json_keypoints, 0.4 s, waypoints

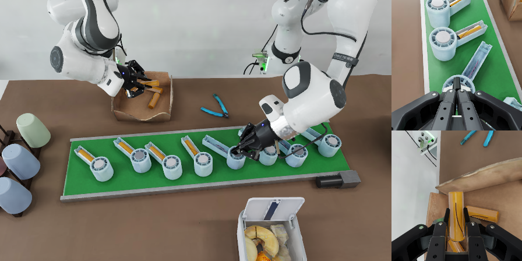R 260 -174 95, -39 63 -67, 85 -4 -53, 22. L 560 113 97, -5 -59 -80, -100 9 0, 0. Camera 1055 -47 880, -59 4 -80, 4 100 2
{"right": {"points": [306.5, -249.9, 175.4, 242.2, -173.0, 106.3, 277.4, -174.6, 84.3]}, "left": {"points": [566.8, 184.3, 193.9, 550.1, 114.2, 97.4, 570.4, 112.3, 97.4]}}

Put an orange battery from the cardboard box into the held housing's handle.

{"right": {"points": [367.0, -178.4, 237.7, 325.6, -103.6, 152.9, 343.2, -106.7, 143.9]}, "left": {"points": [563.4, 185.2, 186.4, 546.6, 117.0, 88.6, 566.7, 115.1, 88.5]}}
